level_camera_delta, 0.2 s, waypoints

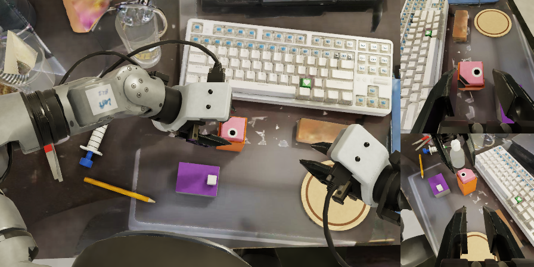R 153 585 106, -64 63 44, 57 0 82, 21. L 40 632 160, 77 63 -10, -12 -1 -99, 45. Camera 729, 0 97 23, 100 0 0

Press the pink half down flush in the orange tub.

R500500500500500500499 L505492502502500497501
